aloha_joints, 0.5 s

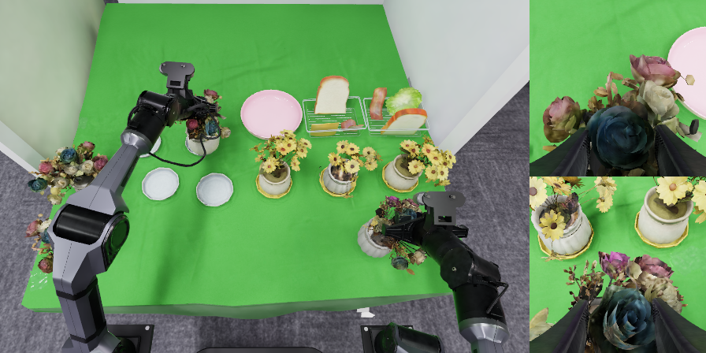R joints -17 51 -30 18 30 -27, 254 -346 201, 70 -3 -71, -5 -100 0, 41. L joints -15 124 -113 7 41 -13, 575 155 213, 68 -10 -73, -14 -99 1, 42. Camera 12 -13 855, 47 -2 -88, -3 -100 1
[-0.260, 2.158, -1.975, 0.118, 0.723, -0.231, 0.42, -0.296, 0.898, -0.528, 0.321, 0.527, -0.473, 0.41]

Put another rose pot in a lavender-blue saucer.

[-0.256, 2.294, -2.158, 0.220, 0.775, -0.366, 0.00, -0.296, 0.898, -0.528, 0.322, 0.522, -0.475, 0.00]
